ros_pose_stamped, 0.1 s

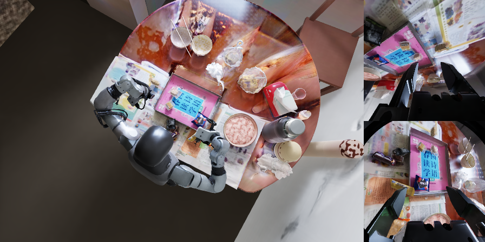R 243 -105 149, 24 64 -73, 92 9 38, 82. L 243 215 157, 32 -7 -94, 35 94 5, 46. Camera 87 -80 1320, 10 7 -99, 56 -83 0
right_pose: {position: {x: 0.2429, y: -0.1055, z: 0.1490}, orientation: {x: -0.578, y: -0.730, z: -0.348, w: 0.110}}
right_gripper: {position: 0.0818}
left_pose: {position: {x: 0.2430, y: 0.2146, z: 0.1565}, orientation: {x: 0.178, y: 0.970, z: -0.007, w: 0.167}}
left_gripper: {position: 0.0457}

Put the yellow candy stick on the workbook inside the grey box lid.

right_pose: {position: {x: 0.2326, y: -0.0812, z: 0.1287}, orientation: {x: -0.465, y: -0.830, z: -0.295, w: 0.092}}
left_pose: {position: {x: 0.2429, y: 0.2147, z: 0.1566}, orientation: {x: 0.178, y: 0.970, z: -0.007, w: 0.167}}
left_gripper: {position: 0.0450}
